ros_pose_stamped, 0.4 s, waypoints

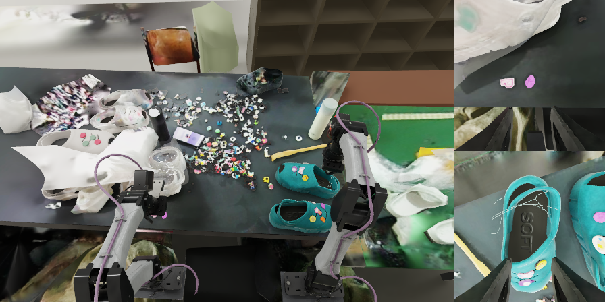R 386 -360 185, 1 -12 -99, -96 28 -4, 35. L 230 292 126, 29 1 -96, 0 -100 -1, 34. Camera -93 17 1007, 55 2 -83, 4 -100 0
right_pose: {position: {x: 0.3865, y: -0.3602, z: 0.1854}, orientation: {x: 0.597, y: -0.800, z: 0.052, w: 0.034}}
right_gripper: {position: 0.0353}
left_pose: {position: {x: 0.2296, y: 0.2924, z: 0.1260}, orientation: {x: -0.989, y: 0.002, z: -0.148, w: 0.004}}
left_gripper: {position: 0.0336}

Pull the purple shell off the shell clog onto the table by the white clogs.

right_pose: {position: {x: 0.3863, y: -0.3602, z: 0.1885}, orientation: {x: 0.591, y: -0.804, z: 0.056, w: 0.030}}
right_gripper: {position: 0.0361}
left_pose: {position: {x: 0.2296, y: 0.2925, z: 0.1261}, orientation: {x: -0.989, y: 0.002, z: -0.149, w: 0.004}}
left_gripper: {position: 0.0340}
